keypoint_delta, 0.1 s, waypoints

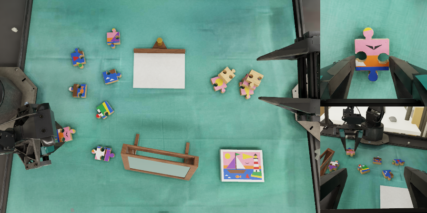R 186 396 128, -100 5 -1, -2 -16 99, 65. L -275 636 44, 39 92 9, 25 -1 -97, 37. Camera 664, 0 98 19, 100 0 0

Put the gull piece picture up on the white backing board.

R500500500 L518479506497501513502500491
